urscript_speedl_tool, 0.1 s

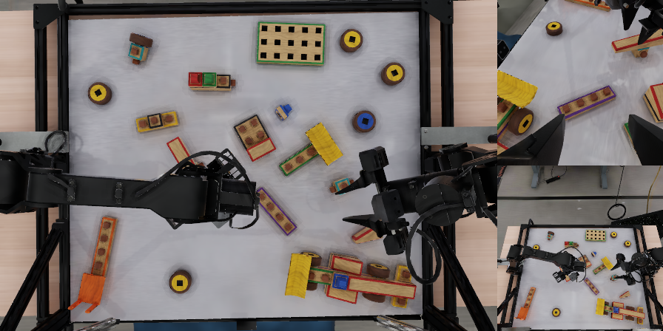R 176 653 -70, -76 61 -21, -27 0 96, 45. L -94 766 -40, 0 100 1, 78 0 62, 51. Camera 858, 0 100 0, 100 0 0

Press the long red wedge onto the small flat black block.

speedl(in_tool([0.000, 0.000, 0.000, 0.00, 0.00, 0.00]), a=5) # right
rq_move(110) # right
speedl(in_tool([-0.052, -0.048, 0.070, -0.01, 0.00, 0.44]), a=5) # left
rq_move(92) # left
